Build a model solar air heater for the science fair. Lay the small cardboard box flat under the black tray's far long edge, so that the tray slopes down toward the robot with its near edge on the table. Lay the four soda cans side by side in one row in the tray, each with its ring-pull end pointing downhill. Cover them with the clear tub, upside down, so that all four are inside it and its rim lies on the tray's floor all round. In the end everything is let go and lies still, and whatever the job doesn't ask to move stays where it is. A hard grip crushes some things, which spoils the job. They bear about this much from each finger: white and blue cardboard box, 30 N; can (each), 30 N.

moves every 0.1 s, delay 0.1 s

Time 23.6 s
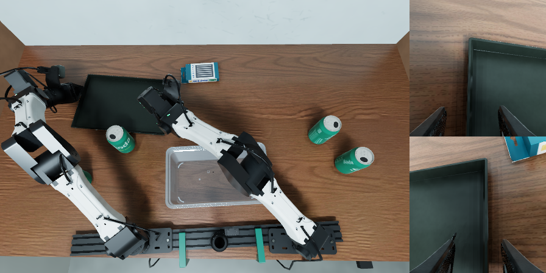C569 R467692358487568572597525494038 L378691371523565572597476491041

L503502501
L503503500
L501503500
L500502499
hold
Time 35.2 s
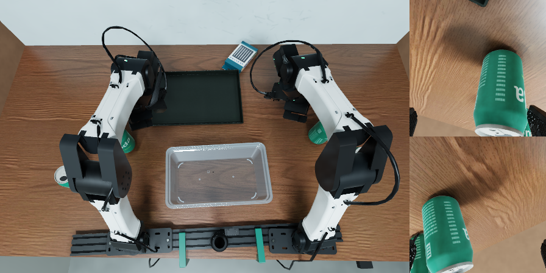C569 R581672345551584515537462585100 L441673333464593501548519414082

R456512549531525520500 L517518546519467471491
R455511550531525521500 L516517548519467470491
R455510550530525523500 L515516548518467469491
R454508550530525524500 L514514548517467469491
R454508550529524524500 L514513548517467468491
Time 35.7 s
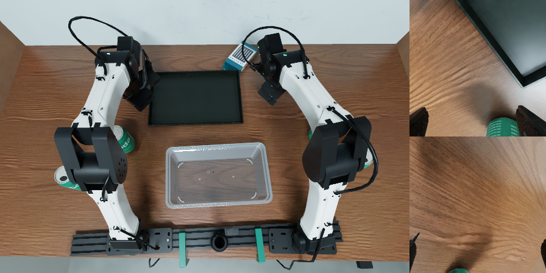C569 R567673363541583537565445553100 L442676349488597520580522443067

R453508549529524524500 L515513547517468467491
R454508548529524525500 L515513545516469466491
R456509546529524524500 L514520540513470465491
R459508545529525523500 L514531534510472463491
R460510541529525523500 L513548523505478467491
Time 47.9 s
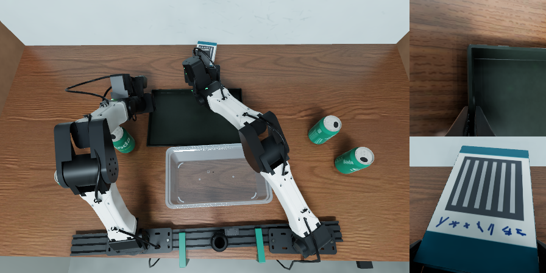C569 R498689393499551586600498502084 L448700359522579557597474498006

R485510497500496501500
R487507498500497501500
R492501499
R497497501
R501496502
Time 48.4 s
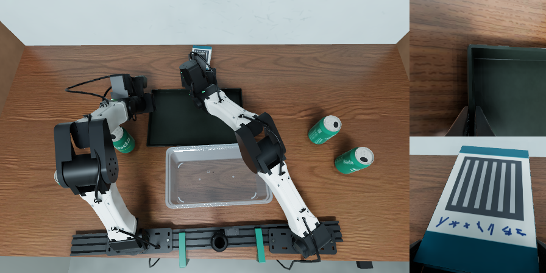C569 R494693392496552585600499506084 L448700359522579557597474498006

R502497502
R502499501
R502499501
R502500501
R502500501
R502501500
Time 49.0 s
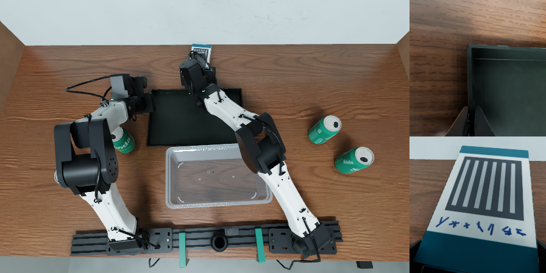C569 R494691393495551586600499506084 L448700359522579557597474498005

R502502500
R502502499
R501502499
R501502499
R501502499
R502510500499495500500
R503518500499489501500
R502523498498486500500
R504521497496486499500
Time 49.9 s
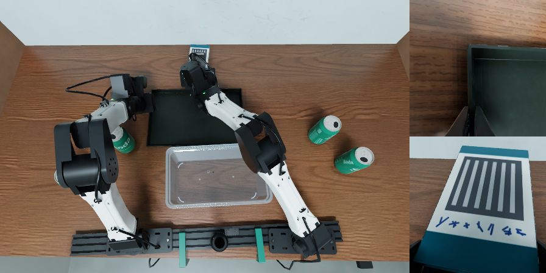C569 R493695392491550586599500511084 L448700359522579557597474498005

R502507499498489500500
R498501499499491500500
R499501497499494499514
R500500496499495499513
R500501496499496499508
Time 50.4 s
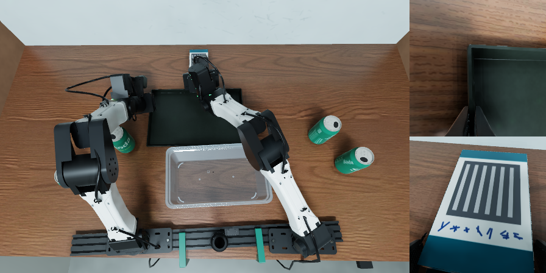C569 R494698393483551584598501519095 L448700359522579557597474498006

R500501495498497499500
R501501495498497499500
R501501496498497499500
R500488497
R500476498
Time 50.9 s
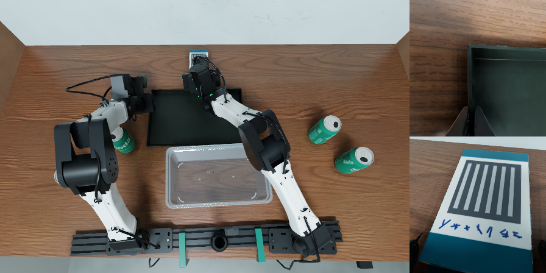C569 R494698392481553583598501522095 L448700359522579557597474498006

R510458493498500502500
R519441489497502505500
R536446479494505509495
R549459471492507512495
R557485462488508513493
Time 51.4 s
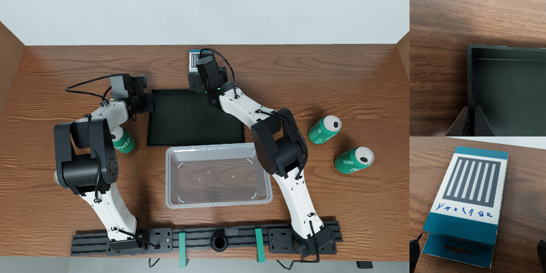C569 R505686383481562576598503521092 L448700360522579557597475498005

R558504457485508513493
R554509454484508514493
R550506453485508515493
R540499458488507514493
R532497464490506513493
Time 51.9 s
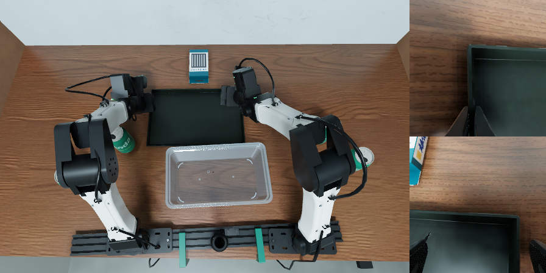C569 R532692363482577562598517508079 L448700360522579557597475498005

R515495480494504510493
R503494492497503508493
R496493501500502505493
R497493502501503504493
R498492502501503503493
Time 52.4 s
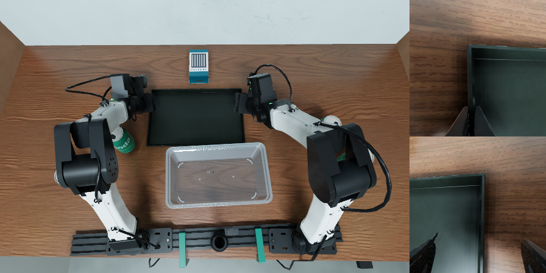C569 R537693357478579557597523506066 L448700360522579557597475498005

R498492503501503503493
R498492503501502503493
R498494503501501502493
R499496503501501501493
R499497503501500500493
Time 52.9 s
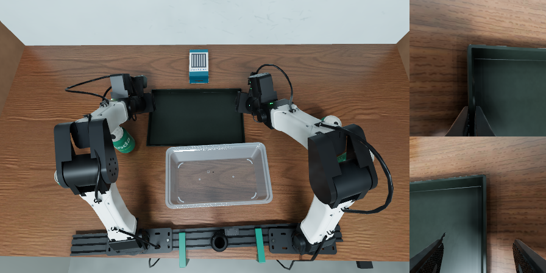C569 R536692357477579558597526503054 L448699360522579557597475498005

R499497503501500500493
R500497503501500500493
R500497503501500500493
R499497502501500500493
R499497502501500500493
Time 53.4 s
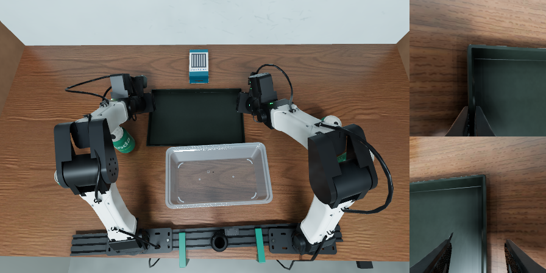C569 R536692357477579558597526503042 L448699360522579557597475498005

R500497502501500500495
R500497502
R500498502
hold
hold
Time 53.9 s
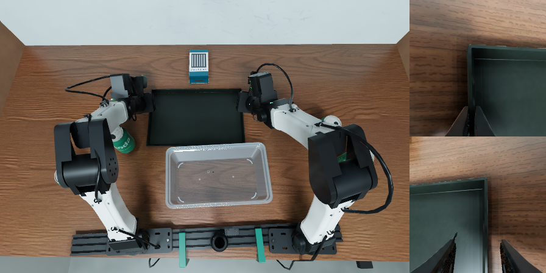C569 R536691358477578558597526503036 L448699360522579557597475498005

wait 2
R499509503
R499519507
R498525508500500499495
R498534506497500499495
R500536501495500498492
R500531501496500498494
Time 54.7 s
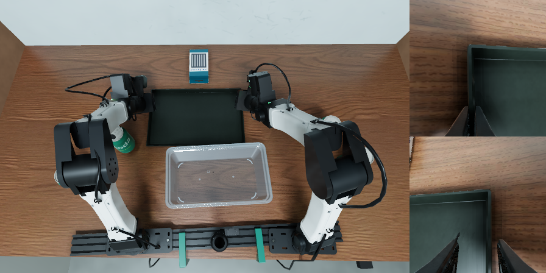C569 R535694361477576560596527504029 L448699360522579557597475498005

R500523500497500499500
R500520500
R500519499497500499495
R500520499497500499495
R501520498497500499491
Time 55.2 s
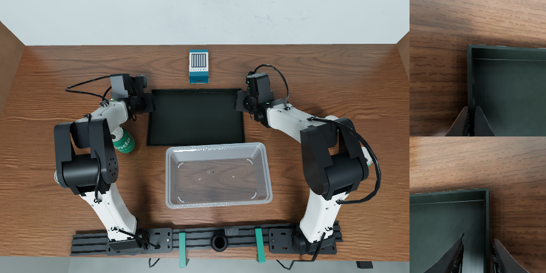C569 R535695362476576561596527504022 L448699360522579557597475498005

R501520498496500499491
R501520497496500499491
R501519497496500499493
R501517496497500499495
R501517495496500499495
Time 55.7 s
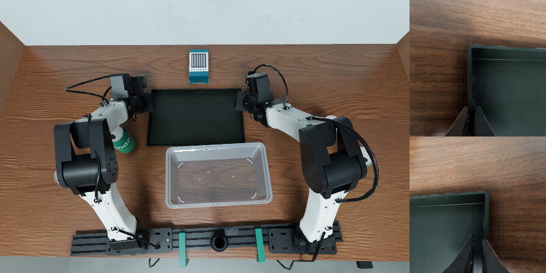C569 R535696363477575561596527504005 L448699360522579557597475498006

R502516494496500499495
R502515493496500499500
R502515493496500499500
R502515493496500499500
R502503493497500499506 L501492500
R502492492 L501483500501500500500
R502479493501500499500 L501471500504500500500
R502467495505500499500 L502463501507500500500
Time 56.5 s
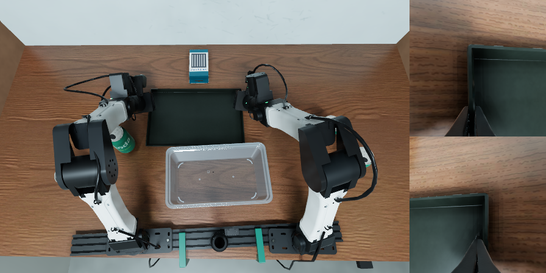C569 R535696362476577560596527504000 L447696359521579557597476498005

R503459501509500499500 L503462505509500498500
R504453506512500499500 L505465507509499497500
R506455518512500499500 L508476515506499495500
R506457529512500499500 L510485524504498493500
R506459546512499500500 L513490539503498493500
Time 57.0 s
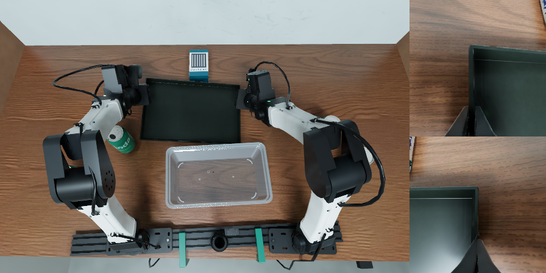C569 R535690364476574563596526506000 L446683364517572567598482493006

R508466557510500500500 L514498550500498492500
R510481556506500499500 L516513550496498491500
R508486554504499499500 L518522547494498491500
R504486547505498500500 L517525539495498491500
R503485541506498500500 L516525534496497491500
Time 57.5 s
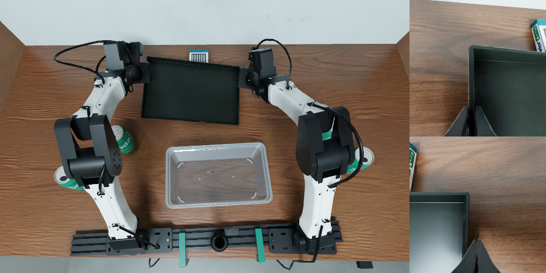C569 R538688385478572566597525504000 L447679385518569570598483492006

R502483525506498500500 L513522519495497492500
R501481514506498500500 L511521509495497492500
R501478508505498501500 L510519502495497492500
R501477508505498501500 L510518502495497492500
R501477508505499501500 L510518502495497492500
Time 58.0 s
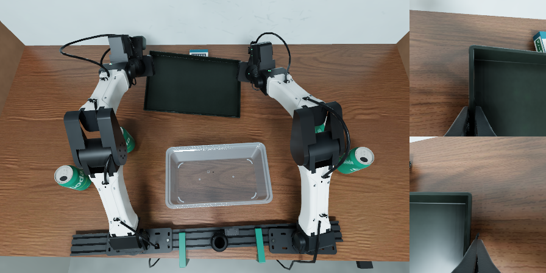C569 R538689390478572566597525505000 L448680389518569570598483492006

R501479507505499500500 L510518502495497492500
R501482505504499500500 L510516500496497493500
R500485503504499500500 L509510499497498494500
R500487503503500500500 L508503499498500496500
R500488502 L505500500500500497500
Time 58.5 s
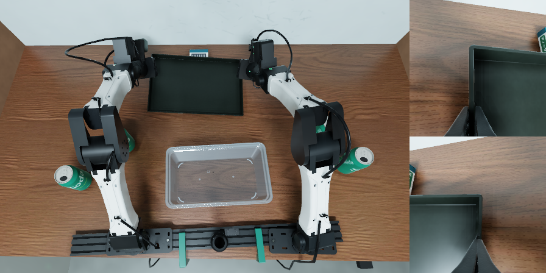C569 R538688391477571567597525507000 L450685389519571568597478496006

R500488502 L502499500
R500489501 L502499500
R500489501
R500490501
R500493501
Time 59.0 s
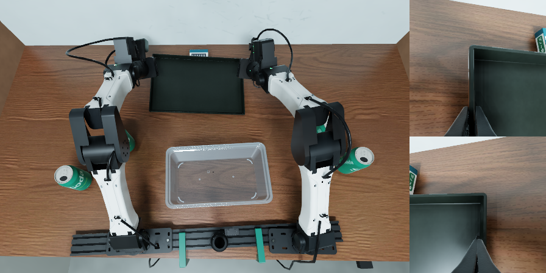C569 R538685391477570568597525507000 L450685390520571568597477496006

R500497500
hold
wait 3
R503489499499499500528 L499508498
R507477499499499500528 L499516499
R518466492496494491540 L499522498
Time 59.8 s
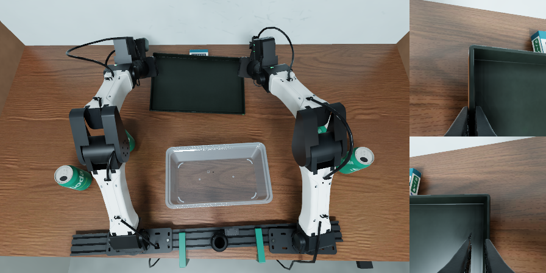C569 R539684391477571567597525507027 L451684391522568570597475494006

R527460487493490483540 L498529496496499501500
R531466480490483477540 L497532494495499502500
R531476476489479474540 L496531494496499502500
R530489470487475473527 L495526494496500503517
R530495467486474472511 L495522494496500504517
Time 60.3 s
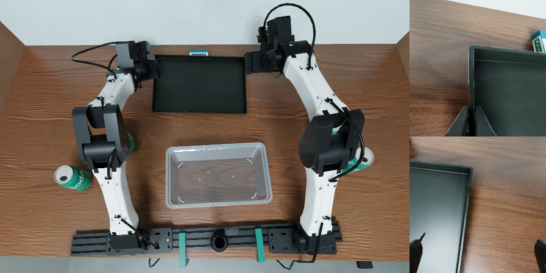C569 R549672379486587547597503523099 L452688391524567570596472495012

R531496464485472473500 L494520494496500505510
R532496462484472473500 L492522493496500506500
R533496460483471474500 L491522493495499507500
R533494459483471474500 L491523492495499507500
R534492459483471474500 L490511492495499507506
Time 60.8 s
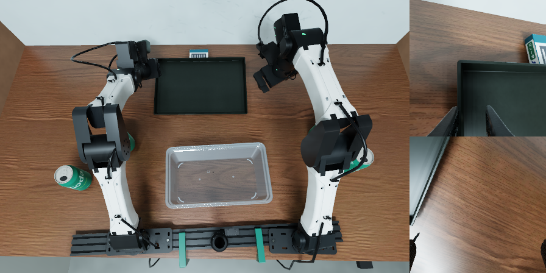C569 R560670360504598520581486557100 L453687392526566571595470493022

R535490459482471474500 L488497492495499507506
R536492457481471473500 L489478486493504512540
R536497456479471473500 L487456484494508518540
R536500455476471472500 L487444482496515524540
R537501455475471472500 L489441478497520528536
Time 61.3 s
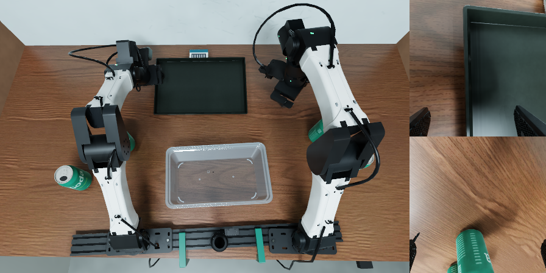C569 R571665346526596506555480581100 L452690382523581554597477493072

R540502456474471472500 L490448473496525530524
R542503456472471472500 L492458468494528530507
R541512464476476477500 L495465464492530529500
R540521473481481482500 L494466462491531529500
R528518484486488488500 L493465462491532528500
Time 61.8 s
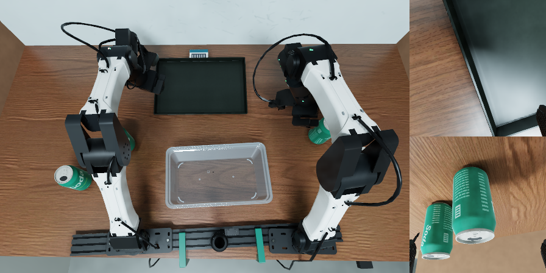C569 R586667329555583495519493598100 L450681362509596525592501461101

R519510487488493492500 L492464461490532527500
R510505493492496495500 L492464460490532527500
R506506493494497496500 L491465459489532526500
R505506493495498497500 L490467458488532527500
R505506493495499497500 L489473454486531527500
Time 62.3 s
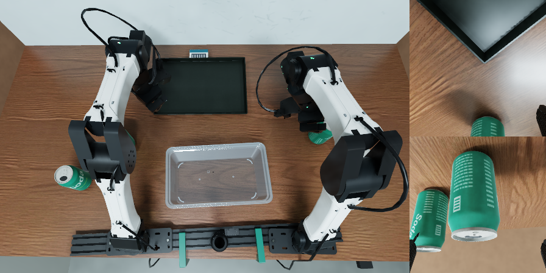C569 R590668327559580493513499599100 L451672343487599504567511427101

R504505496496499498500 L486477453484531528500
R503504498497500498500 L484478453483531528500
R502504498 L479479456484531528500
R501504499 L475480459484531528500
R500505499 L467490467487526524500
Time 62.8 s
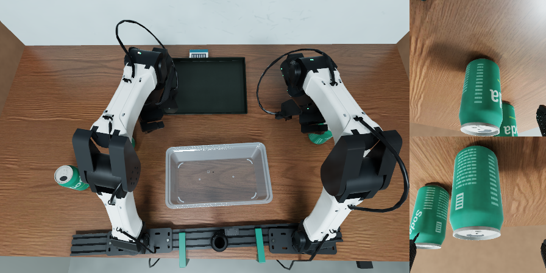C569 R591669327561579493512500599100 L449669324457590490531504405101

R500504499 L463501475490521520500
R500504499 L471500487494514514500
R500504500 L480494493496509509500
R500504500 L486489499500505506500
R500503500 L489489500501503505500
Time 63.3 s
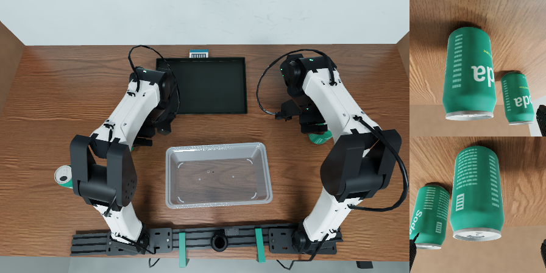C569 R591669327561579492512501599100 L442671318444582489514497401101

L491490499502502504500
L491491500502502503500
L493492499501501503500
L496495500
L498498500
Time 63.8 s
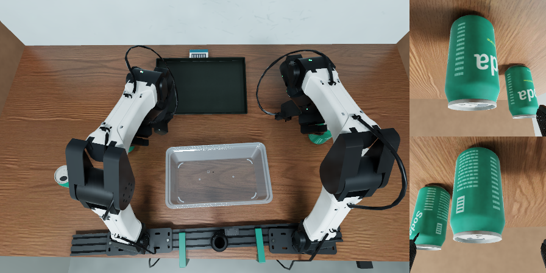C569 R591670327561578491512501599100 L440669318441580492512499401101

L500500500
hold
hold
L490514498500500499495
L479528497500500499495
L473533494498500500492
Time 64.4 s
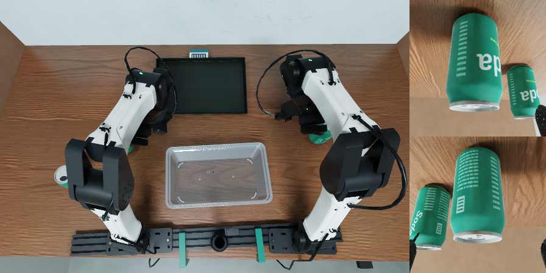C569 R591670327561578491512502599100 L437673318441581493513501401096

L474530493497501501492
L482521495498502501492
L487514496498502500494
L493506498498502500492
L497502499499501500492
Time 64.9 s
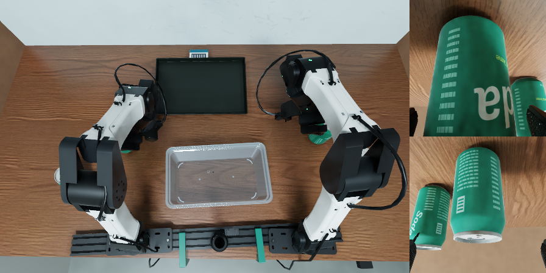C569 R591670327561578491512502599100 L429683316441580491513499401082

L500501500500501500492
L500501500500501500492
L500501500500500500492
L500500500500500500492
L500500500500500500492
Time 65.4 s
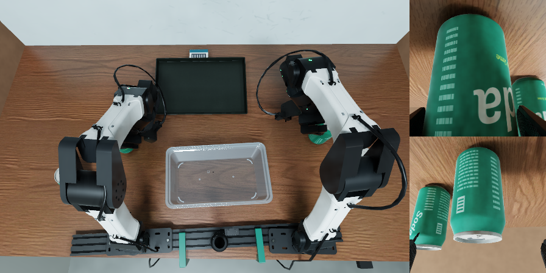C569 R591670327561578491512501599100 L429683316441580491512498401067

L500500500500500500492
L500500500500500500495
L500500500500500500495
L501483501502499499506
L503466503503499498500
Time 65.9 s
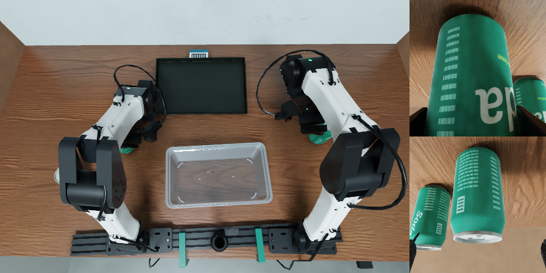C569 R591670327561578491512501599100 L429682316441580491512498401066

L513462515514492492500
L524467532527485485500
L535483535530479478500
L541495535530477474500
L546500538530476471500
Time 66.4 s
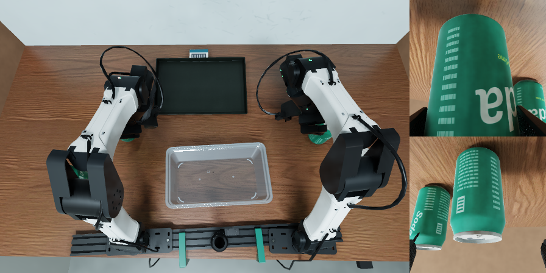C569 R591670327561578491512501599100 L434672323452588504528519406066

L549499539530476469500
L552496543530476467500
L553494545529476467500
L554494545528476467500
L554495545528477467500
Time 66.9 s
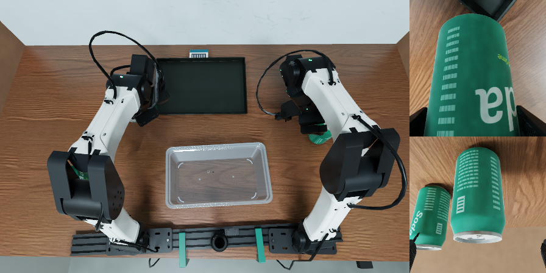C569 R591670327561578491512501599100 L449673341478592533562540432066

L553499543526477467500
L551505536523478467500
L550508532521478467500
L549510529520479467500
L547514524518480466500
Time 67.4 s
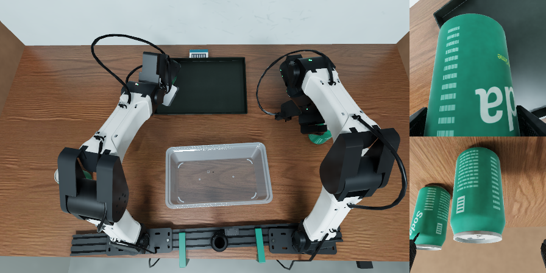C569 R591670327561578491512501599100 L466668361496572569589534470066

L545520520516481465500
L543531514513483464500
L542537510512485463500
L530549503506489472500
L518558498500492481500
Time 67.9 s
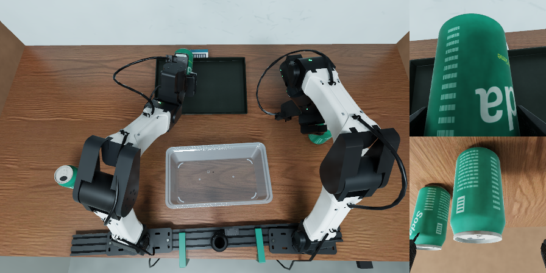C569 R591670327561578491512501599100 L483670370508544590600497493066

L508549496495495489500
L505534496494498494500
L506518498497499496500
L506513499498500498500
L506515498497500499500
